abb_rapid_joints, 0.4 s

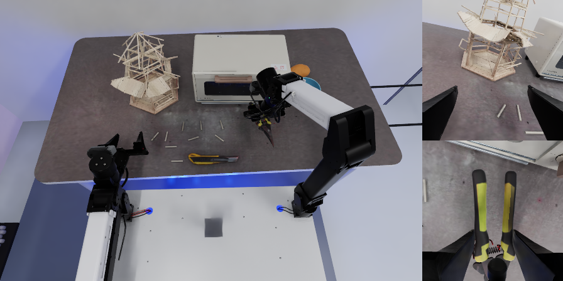R joints 20 92 68 -51 1 7, 320 -194 93, 21 6 -98, 21 -98 -2, 49. L joints 0 2 0 -10 8 -12, 236 283 126, 97 -12 -20, -7 -97 23, 88. Camera -176 5 847, 47 -1 -88, -3 -100 -1
T_ROB_R: MoveAbsJ [19.9,91.9,68.3,-51.5,1.1,7.2], vmax, fine, tool0;
T_ROB_R: g_MoveTo 48.6;
T_ROB_L: MoveAbsJ [0.4,1.6,-0.3,-9.9,7.5,-12.3], vmax, fine, tool0;
T_ROB_L: g_MoveTo 87.8;

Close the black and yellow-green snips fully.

T_ROB_R: MoveAbsJ [19.7,91.0,70.3,-54.2,2.2,7.2], vmax, fine, tool0;
T_ROB_R: g_MoveTo 35.7;
